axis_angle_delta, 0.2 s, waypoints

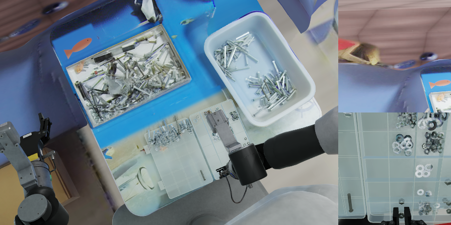R 134 -138 19, 0 0 -100, -20 -98 0, 7. L 479 230 195, 82 -12 -56, -15 -99 0, 70. Camera 164 38 1228, 15 -10 -98, -54 -84 0

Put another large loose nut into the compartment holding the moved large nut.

right position: 0.0 0.0 -0.2; gripper: 1.9
